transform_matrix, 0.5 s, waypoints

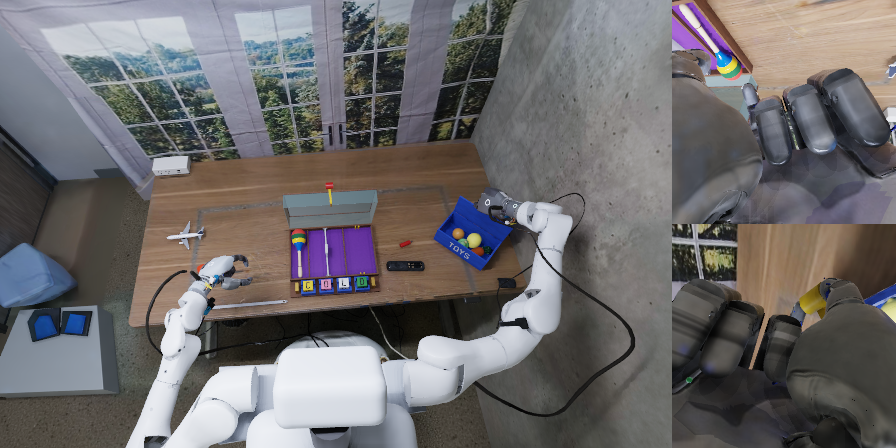R 635 -568 197, 52 -45 -72, -66 -76 0, 22, tips -43 -151 240, -41 -181 240, -15 -141 140, 8 -146 132, 23 -149 128. L 384 281 190, 15 -40 -90, 94 35 0, 41, tips -65 136 233, -64 184 233, -27 144 136, -6 144 133, 13 147 129. Camera -112 -8 1353, 51 0 -86, 0 -100 0
right matrix: 0.548 -0.655 0.520 0.635 -0.473 -0.755 -0.454 -0.568 0.690 0.003 -0.724 0.197; gripper: 0.022; thumb: -0.043 -0.151 0.240; index: -0.041 -0.181 0.240; middle: -0.015 -0.141 0.140; ring: 0.008 -0.146 0.132; little: 0.023 -0.149 0.128
left matrix: -0.311 0.938 0.150 0.384 0.849 0.346 -0.399 0.281 -0.426 0.004 -0.905 0.190; gripper: 0.041; thumb: -0.065 0.136 0.233; index: -0.064 0.184 0.233; middle: -0.027 0.144 0.136; ring: -0.006 0.144 0.133; little: 0.013 0.147 0.129

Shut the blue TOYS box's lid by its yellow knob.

right matrix: 0.544 -0.656 0.523 0.606 -0.473 -0.754 -0.455 -0.538 0.693 0.000 -0.721 0.197; gripper: 0.014; thumb: -0.043 -0.150 0.240
left matrix: -0.314 0.938 0.147 0.404 0.848 0.347 -0.400 0.181 -0.426 -0.001 -0.905 0.170; gripper: 0.042; thumb: -0.064 0.137 0.233; index: -0.063 0.182 0.232
